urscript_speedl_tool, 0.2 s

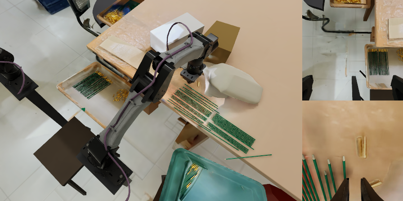R 179 750 489, 4 100 2, 64 -4 76, 13. L -490 468 758, 32 88 36, 77 -2 -63, 90. Camera 785, 0 89 46, 100 0 0

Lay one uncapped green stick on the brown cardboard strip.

speedl(in_tool([0.000, -0.003, 0.002, 0.00, 0.00, 0.00]), a=5) # right
rq_move(220) # right
speedl(in_tool([0.000, 0.000, 0.000, 0.00, 0.00, 0.00]), a=5) # left
rq_move(0) # left
